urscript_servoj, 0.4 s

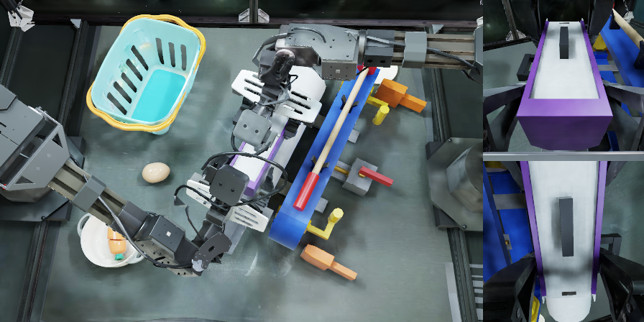R joints -9 16 -6 7 77 -74, 61 -32 152, -12 5 -99, 45 89 -1, 58. L joints -28 29 11 75 82 -127, -12 6 146, 86 -41 -31, -44 -90 -1, 69. Camera -280 9 855, 36 2 -93, 2 -100 -1
servoj([-0.1579, 0.2827, -0.0969, 0.1141, 1.3454, -1.2980]) # right
rq_move(43) # right
servoj([-0.4801, 0.5004, 0.1906, 1.3078, 1.4322, -2.2171]) # left
rq_move(2) # left

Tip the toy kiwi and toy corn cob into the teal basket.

servoj([-0.1583, 0.2857, -0.1012, 0.1167, 1.3504, -1.3001]) # right
rq_move(194) # right
servoj([-0.4807, 0.4776, 0.2007, 1.3158, 1.4195, -2.2105]) # left
rq_move(150) # left
